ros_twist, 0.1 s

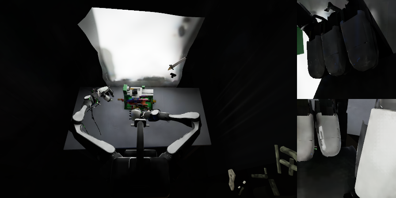R 381 26 72, 3 1 -100, -10 -99 -2, 34, tips 39 104 69, 43 43 75, 26 76 4, 40 74 -8, 53 73 -26. L 535 258 114, -9 -94 -33, 99 -3 -17, 28, tips 36 -100 71, 36 -46 72, 20 -73 12, 33 -72 -2, 47 -71 -16. Camera -172 -18 1301, 51 -3 -86, -1 -100 2

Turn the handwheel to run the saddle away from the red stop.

right_twist: {linear: {x: 0.053, y: 0.024, z: -0.002}, angular: {x: -0.07, y: -0.59, z: 0.19}}
right_gripper: {position: 0.031}
right_thumb: {thumb_x: 0.000, thumb_y: 0.000, thumb_z: 0.000}
right_index: {index_x: 0.000, index_y: 0.000, index_z: 0.000}
right_middle: {middle_x: 0.000, middle_y: 0.000, middle_z: 0.000}
right_ring: {ring_x: 0.000, ring_y: 0.000, ring_z: 0.000}
right_little: {little_x: 0.000, little_y: 0.000, little_z: 0.000}
left_twist: {linear: {x: 0.000, y: 0.000, z: 0.000}, angular: {x: 0.00, y: 0.00, z: 0.00}}
left_gripper: {position: 0.034}
left_thumb: {thumb_x: 0.000, thumb_y: 0.000, thumb_z: 0.000}
left_index: {index_x: 0.000, index_y: 0.000, index_z: 0.000}
left_middle: {middle_x: 0.000, middle_y: 0.000, middle_z: 0.000}
left_ring: {ring_x: 0.000, ring_y: 0.000, ring_z: 0.000}
left_little: {little_x: 0.000, little_y: 0.000, little_z: 0.000}
